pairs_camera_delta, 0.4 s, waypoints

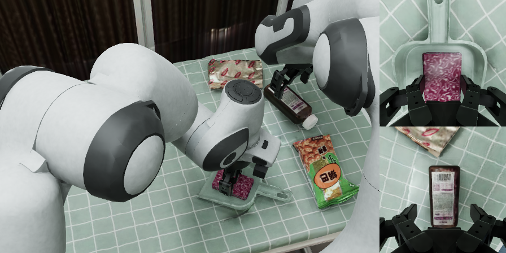R 264 -100 1230, 0 59 81, 80 -48 35, 85. L 103 128 1128, 1 59 81, -40 74 -53, 55. Camera 1019, 0 -59 -81

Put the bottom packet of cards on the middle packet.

R: position x=+0 y=+0 z=+0 rotation rx=+0.2 ry=-0.6 rz=-0.4 grip=+1 | L: position x=-1 y=-3 z=+0 rotation rx=+0.0 ry=-0.8 rz=+0.4 grip=-10
